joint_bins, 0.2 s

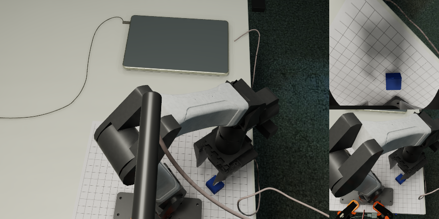R joints -51 74 45 -64 0 -3, 80 -106 60, -3 4 -100, -75 -67 0, 55. Camera -320 -43 926, 55 5 -84, 9 -100 0

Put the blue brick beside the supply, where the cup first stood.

122 129 126 130 128 122 191
